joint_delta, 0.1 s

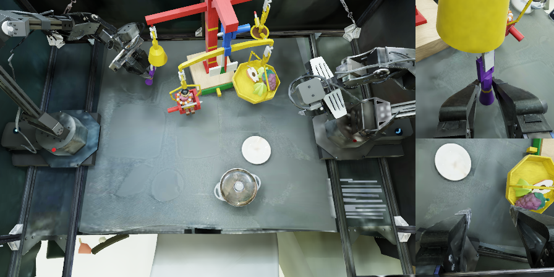R joints -8 -46 45 0 65 -30, 28 -255 219, 5 42 -91, 91 35 21, 52. L joints 67 13 33 -60 74 116, 199 188 103, -48 -71 -52, -88 40 27, 14. Camera -257 -3 828, 29 0 -96, -2 -100 0

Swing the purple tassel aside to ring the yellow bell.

R500500500500500500499 L505466487577517396486
